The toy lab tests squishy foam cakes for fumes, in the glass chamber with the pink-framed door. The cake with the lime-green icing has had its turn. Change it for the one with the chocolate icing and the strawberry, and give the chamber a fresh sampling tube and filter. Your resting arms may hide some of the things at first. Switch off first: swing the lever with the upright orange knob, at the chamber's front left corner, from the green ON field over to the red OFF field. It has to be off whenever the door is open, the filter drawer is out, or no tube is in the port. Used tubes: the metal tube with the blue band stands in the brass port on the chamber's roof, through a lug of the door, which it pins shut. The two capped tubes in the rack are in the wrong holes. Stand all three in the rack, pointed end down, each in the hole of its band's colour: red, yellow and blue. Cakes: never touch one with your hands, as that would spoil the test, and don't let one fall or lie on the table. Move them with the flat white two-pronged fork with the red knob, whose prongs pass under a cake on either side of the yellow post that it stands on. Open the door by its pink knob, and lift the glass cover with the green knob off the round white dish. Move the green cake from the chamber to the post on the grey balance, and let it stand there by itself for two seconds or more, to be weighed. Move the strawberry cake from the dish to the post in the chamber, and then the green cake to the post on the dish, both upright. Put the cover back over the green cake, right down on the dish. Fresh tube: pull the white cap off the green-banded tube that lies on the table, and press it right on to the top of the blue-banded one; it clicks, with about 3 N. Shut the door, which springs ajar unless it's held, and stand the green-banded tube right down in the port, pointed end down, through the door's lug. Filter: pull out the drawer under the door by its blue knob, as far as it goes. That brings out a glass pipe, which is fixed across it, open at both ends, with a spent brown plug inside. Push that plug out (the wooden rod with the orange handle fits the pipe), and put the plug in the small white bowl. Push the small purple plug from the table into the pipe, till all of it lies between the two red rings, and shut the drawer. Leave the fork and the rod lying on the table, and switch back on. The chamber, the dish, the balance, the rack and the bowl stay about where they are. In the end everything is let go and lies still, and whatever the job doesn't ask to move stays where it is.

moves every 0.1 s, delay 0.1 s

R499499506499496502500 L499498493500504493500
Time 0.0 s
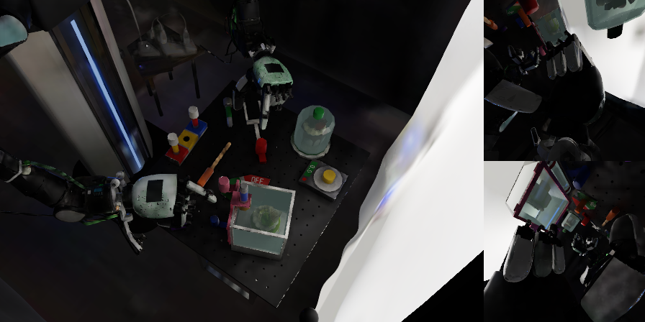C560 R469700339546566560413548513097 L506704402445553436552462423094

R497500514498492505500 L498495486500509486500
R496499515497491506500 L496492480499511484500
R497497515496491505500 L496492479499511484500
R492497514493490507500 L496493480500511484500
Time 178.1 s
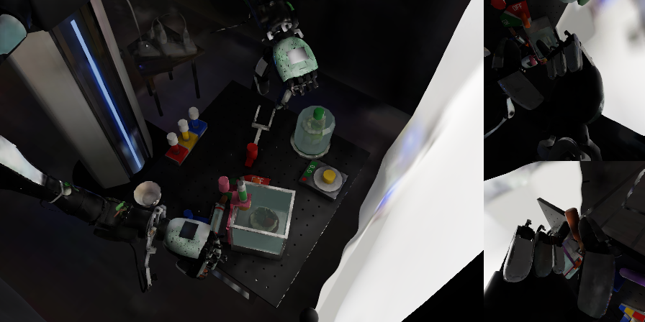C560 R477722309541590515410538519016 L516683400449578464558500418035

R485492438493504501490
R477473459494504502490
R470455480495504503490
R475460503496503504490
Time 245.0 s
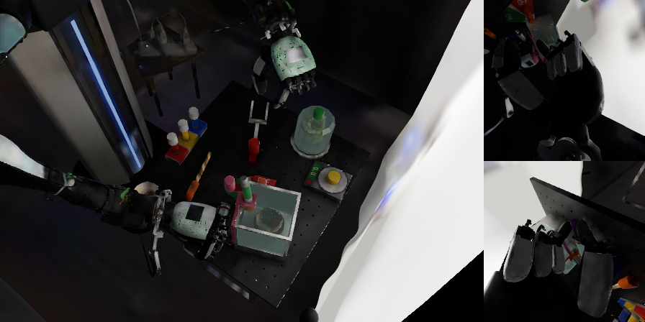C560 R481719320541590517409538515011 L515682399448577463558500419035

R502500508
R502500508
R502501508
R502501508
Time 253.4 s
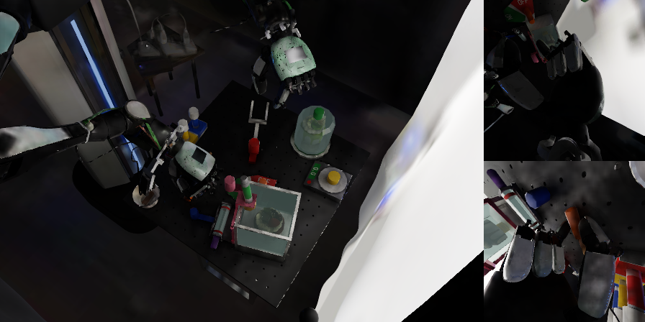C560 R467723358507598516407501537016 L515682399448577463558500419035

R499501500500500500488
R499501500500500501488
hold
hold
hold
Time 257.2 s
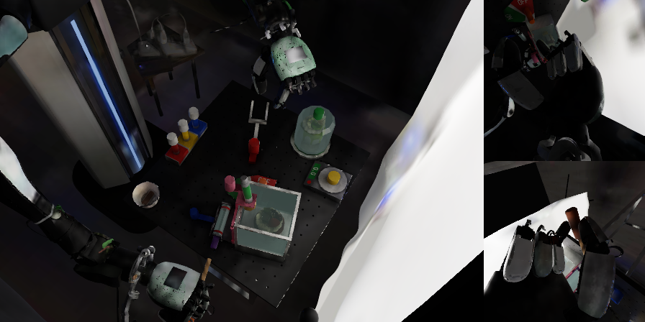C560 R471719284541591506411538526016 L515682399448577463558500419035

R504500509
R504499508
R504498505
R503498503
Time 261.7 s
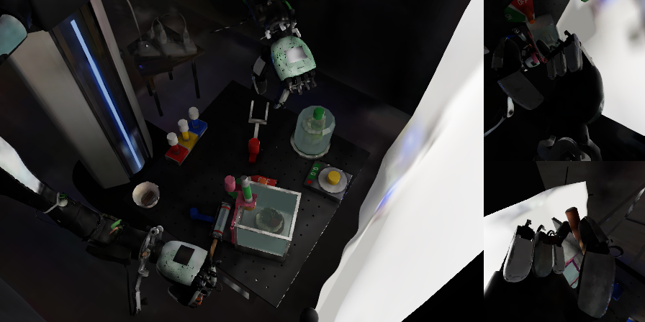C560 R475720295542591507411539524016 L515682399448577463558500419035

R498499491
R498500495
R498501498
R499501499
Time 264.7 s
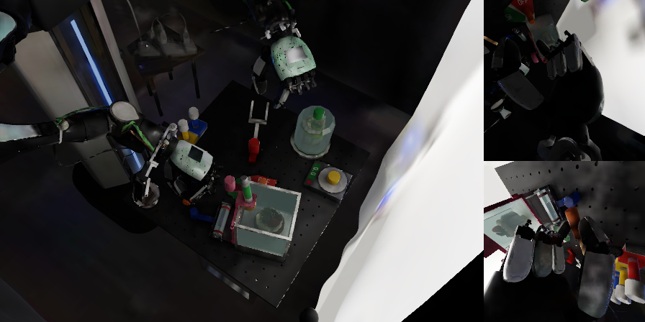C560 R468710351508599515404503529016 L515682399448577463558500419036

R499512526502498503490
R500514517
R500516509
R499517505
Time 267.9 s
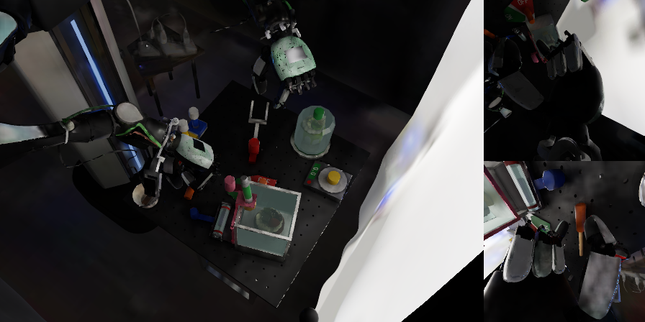C560 R466716359491599515401491503031 L515682399448577463558500419036

R504490487496482499500
R504491485495482498500
R503491486494482497500
R503492486494483497500
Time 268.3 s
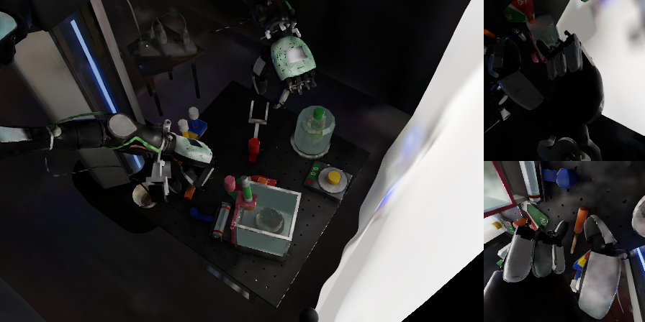C560 R466714356487599508403489477031 L515682399448577463558500419036

R502494487494483496500
R502495487494483496500
R501496486493482496500
R500496486493482496500
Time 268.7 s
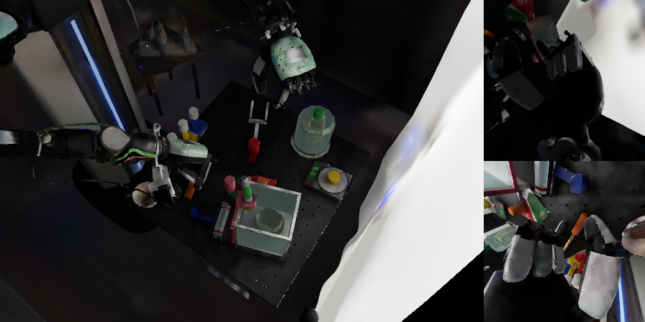C560 R466713354489599500412490454031 L515682399448577463558500419036

R501496486493482495500
R500496488494482495500
R499497488495483494500
R499498487494482494500
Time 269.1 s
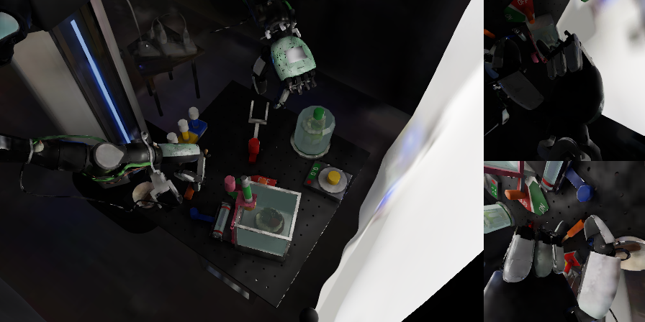C560 R466712352497600491426492433031 L515682399448577463558500419036

R498499487495483494500
R499498487495482493500
R498499488497483492479
R499500487497483491479
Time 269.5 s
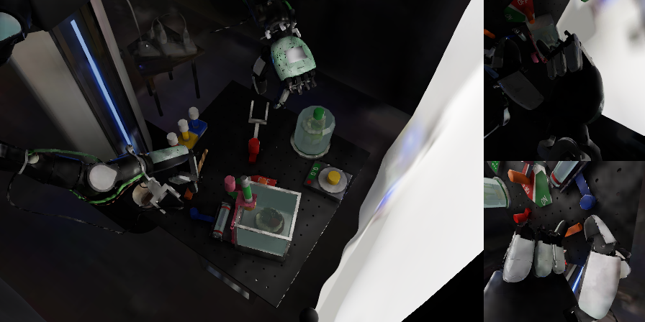C560 R466712349510599487444495417030 L515682399448577463558500419036

R497501488497484490488
R497501488497484490500
R496503491498485490500
R497503491497485488500
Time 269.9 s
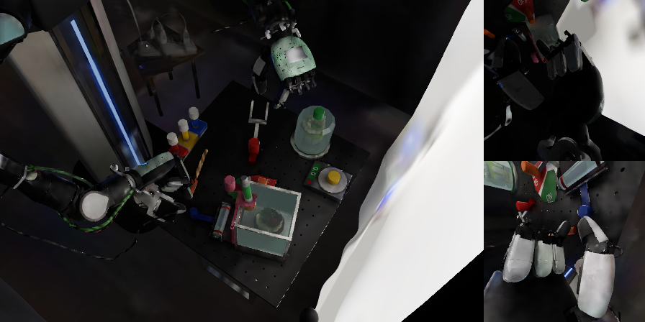C560 R465711345527595488462499407015 L515682399448577463558500419036

R496504495498490494500
R497505499499496500500
hold
hold
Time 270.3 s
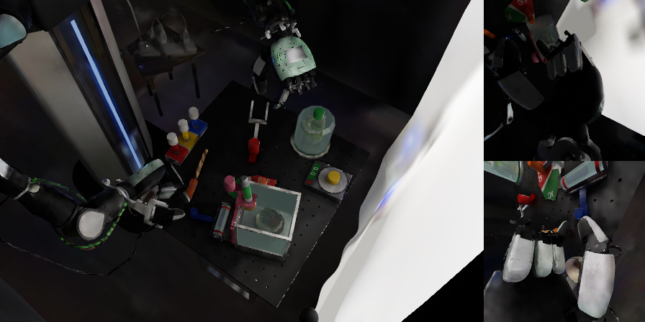C560 R464712342535593490471501404015 L515682399448577463558500419036

hold
hold
hold
hold
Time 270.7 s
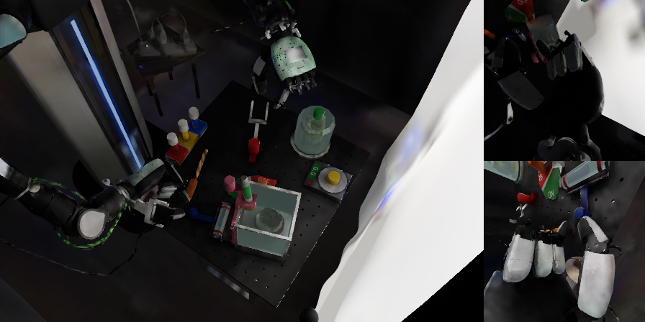C560 R464712343535593490472500404015 L515682399448577463558500419036

hold
hold
R501509500
R501519501
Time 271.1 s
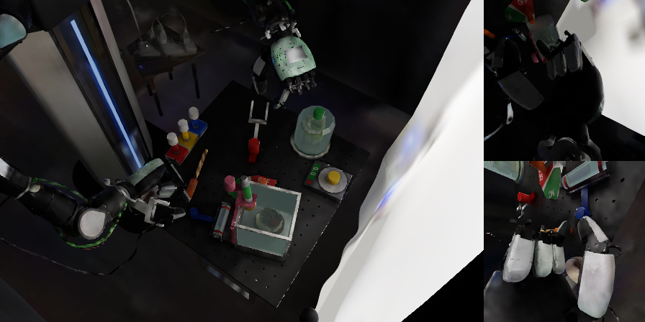C560 R464712343536593490473500404015 L515682399448577463558500419036

R504522501
R507521501
R516512497
R523506495
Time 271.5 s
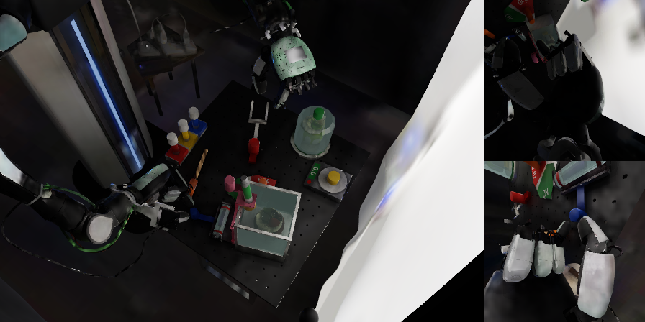C560 R466719343535593490473500404015 L515682399448577463558500419036

R527501494
R527499494
R522499495
R518499496
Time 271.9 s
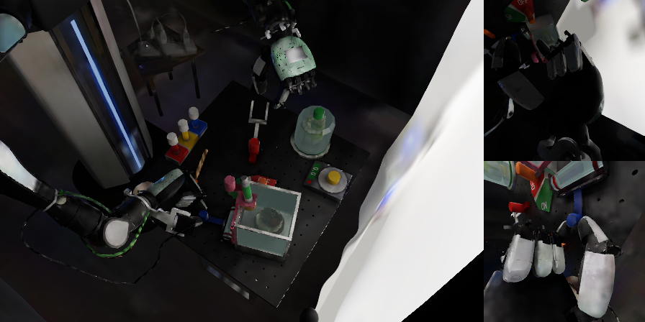C560 R474720340534593490473500404015 L515682399448577463558500419036

R515500497
R513500497
R510500498
R507499499
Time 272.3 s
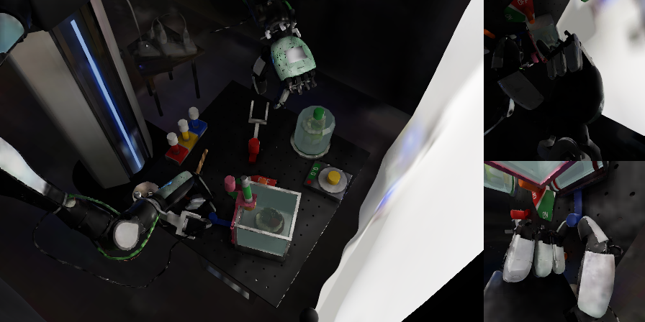C560 R479720339535593490473500404015 L515682399448577463558500419036

R507499498
R508500498
R509500498
R507500499
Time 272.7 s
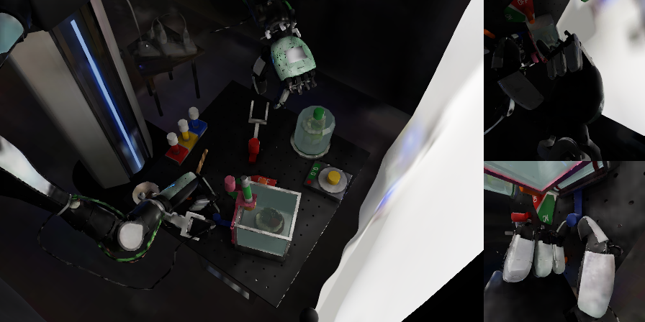C560 R481720338535593490473500404015 L515682399448577463558500419036

R504499500
R502499500
hold
hold
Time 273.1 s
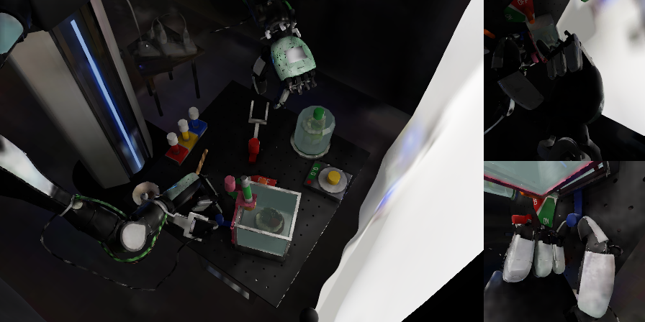C560 R483720338535593490473500404015 L515682399448577463558500419036

R504500499
R506500498
R505500499
R504500500
R504500500
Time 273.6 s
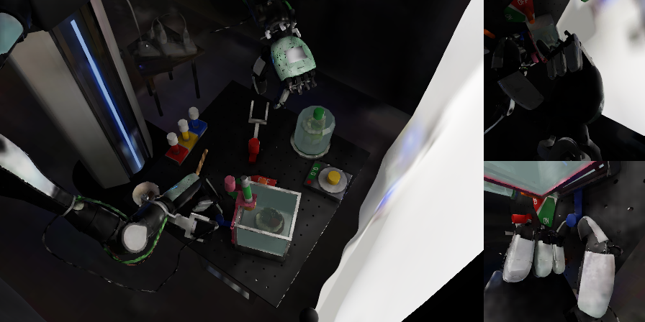C560 R483720338534593491474500403015 L515682399448577463558500419036

R504500500
R504500500
R504500500
R504500500
R504500500
R504500500
R504500500
R504500500
R503500500
R504500500
R498497501500500499522 L499508488500498501500
R491494503500500499522 L499517476499497502500
R485492503500501500516 L497524469500499500500
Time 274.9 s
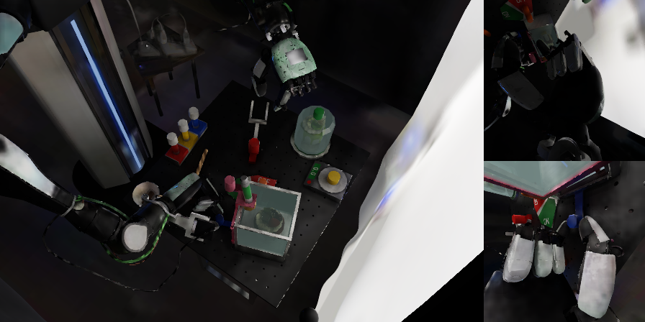C560 R484719338536593490473500404020 L515683397447575460561500421036

R485494502500500501510 L496518479
R481487496500500501515 L496518478501500499489
R477478493500500501514 L497520472499497501489
R473471491499500501511 L498525469500498499494
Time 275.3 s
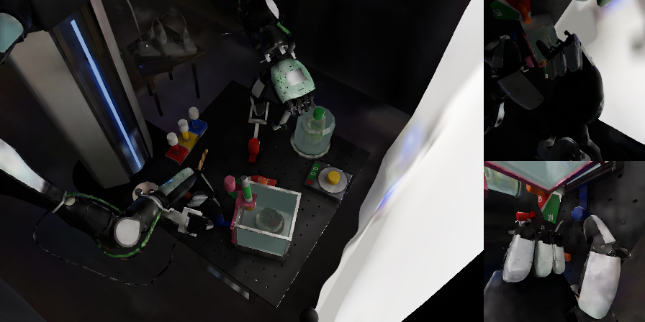C560 R480716340536593490473501404032 L515690387448573456564500423034

R480479491499500500508 L495518479
R480480487499500500506 L495518478501500500500
R477479482500500501505 L497520473500498501500
R474475479 L498525469500498500500
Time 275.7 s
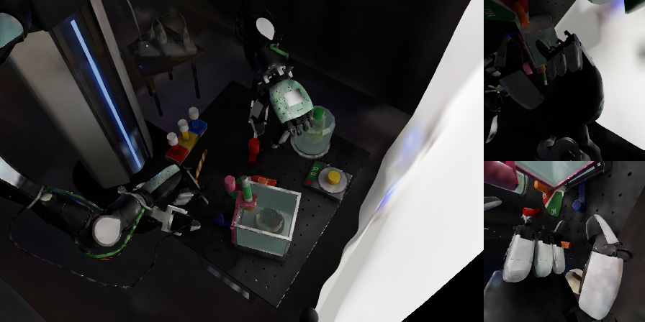C560 R473708337537592490473500404037 L514696378449572454567500425030

R481482482 L495518478
R480482482 L494518477500499500500
R477479482 L497520472499497501500
R475478481 L498523471500497500500
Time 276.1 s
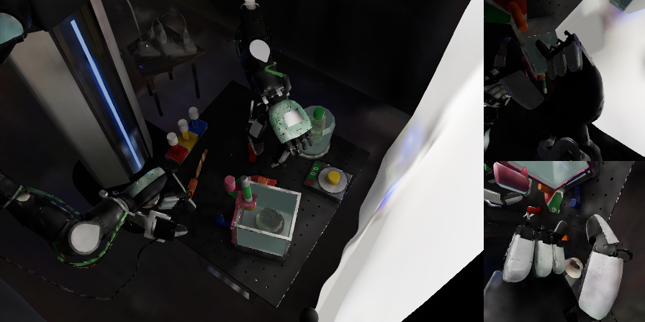C560 R467700331537592491473501404037 L514703369450571451569499428030

R480483483 L495518478
R483485486 L494510488
R484486488 L497503495
R485487489
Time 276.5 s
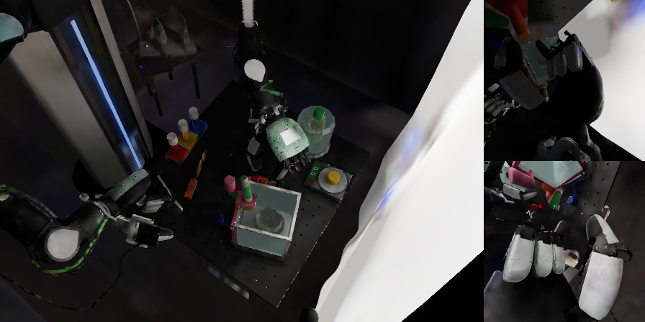C560 R461695327537592491473501404037 L512709362450571450570500429030

R487489489
R489491491
R490493493
R490494494
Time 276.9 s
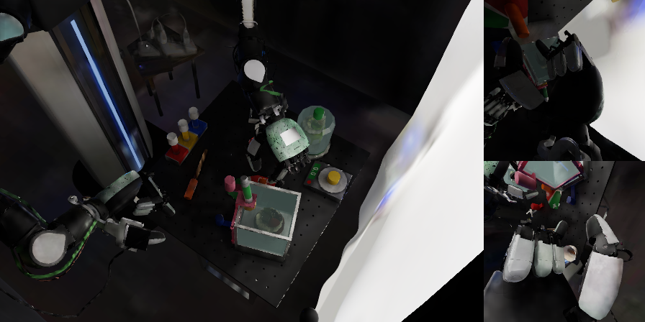C560 R458691324537592490473501404037 L512709362450571450570499429030

R490494494
R490493494
R491494494
R493496496
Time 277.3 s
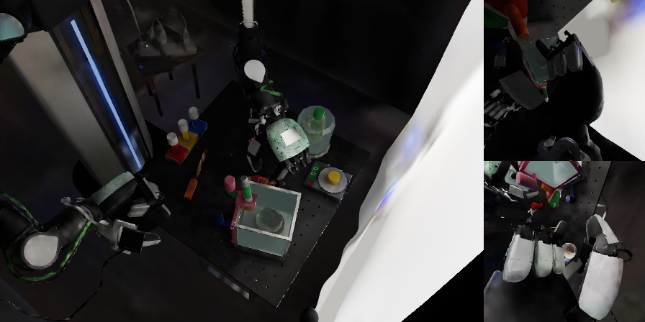C560 R456689323537593491473501404037 L512709362450571450571499429030

R495498497
R496498499
R496499499
R496499499
R495499499
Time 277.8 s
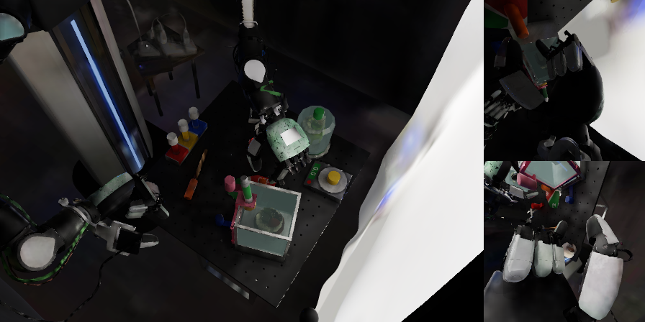C560 R455689322537593490473501404037 L512709362450571450571499429030

R497499499
R498499499
hold
hold
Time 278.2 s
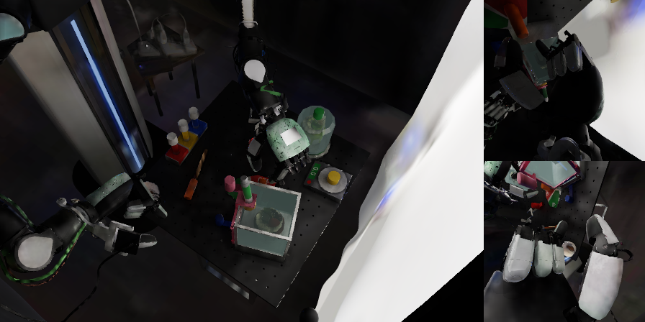C560 R455688322536593490473500404037 L512709362450571450571499429030

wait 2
R507483508500500496500
R515465516500499492500
R523452521499500487496
R526449522499501484500
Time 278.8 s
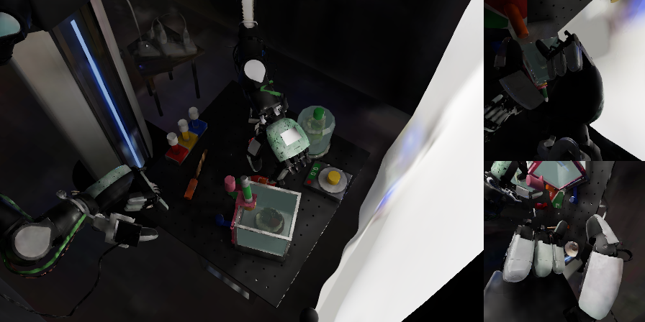C560 R457682325538592490474500404037 L512709362450571450571499429030

R532453522498502484500
R537458523497502486500
R540468520495502491500
R541476519494502494500
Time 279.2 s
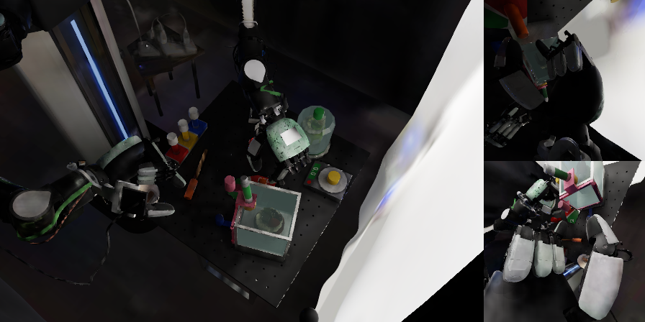C560 R468668331550585484469501405037 L512709362450571450571499429030

R538481518493501495500
R538487517492502498500
R538491515491503500500
R537491515491502500500
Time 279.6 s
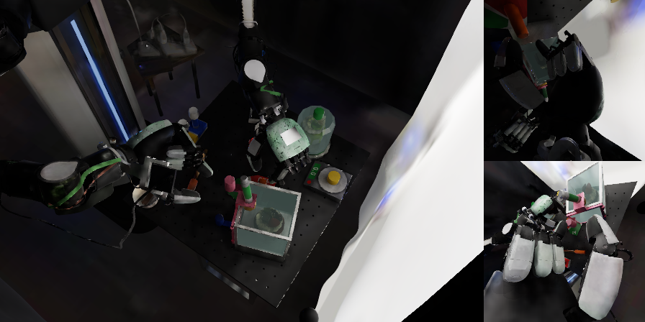C560 R481663334550582473464492407037 L512709362450571450571499429030

R526492514495500499500
R522494513496500499500
R520496509496502500500
R519496508495502500500
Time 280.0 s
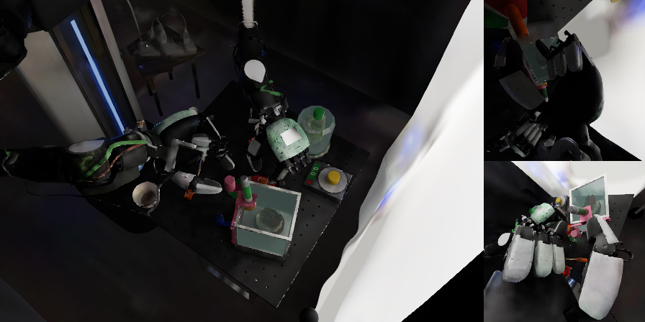C560 R490662337548580465461484409037 L512709362450571450571499429030

R517495509496501500500
R514496508497501499500
R512497507497500499500
R510498505498501500500
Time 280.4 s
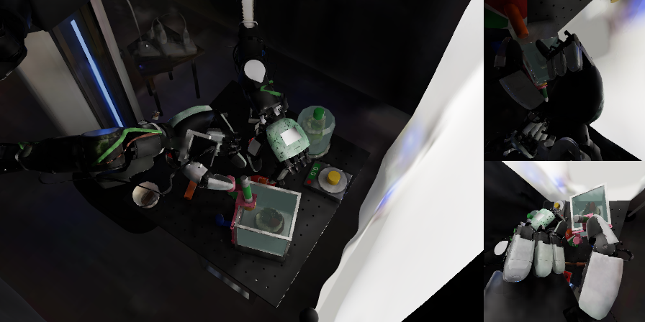C560 R495661338547579460458480412037 L512709362450571450571499429030

R509498505498501500500
R510497505
R508498505498500500500
R505498504
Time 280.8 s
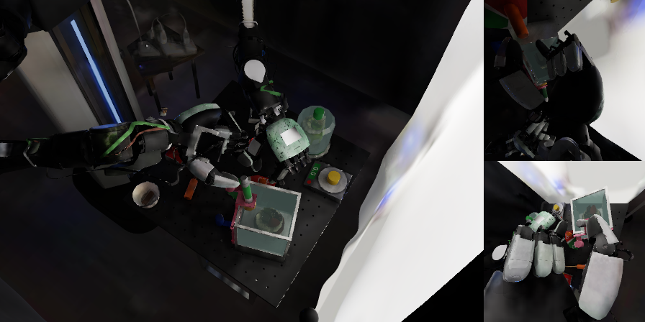C560 R498661339545578457457477413037 L512709362450571450571499429030

R503498503
R502498502
R502499502
R502499502
R501499502
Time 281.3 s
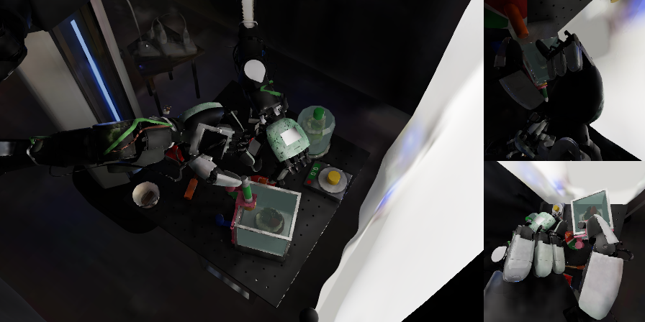C560 R499661340545578456457476413037 L512709362450571450571499429030

hold
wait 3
R501507497501500499500
R502512495
R501516492
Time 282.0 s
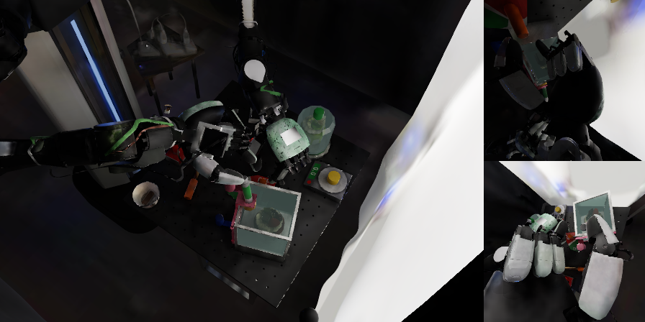C560 R500661340548577457457478413037 L512709362450571450571499429030

R501513493501502500500
R500510495
R500510496
R500509496
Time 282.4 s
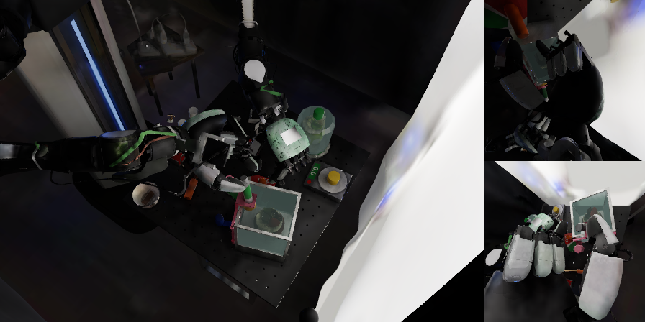C560 R501665338548577457456478413037 L512709362450571450571499429030

R500509496
R500509496
R500507497
R499504497500500501464
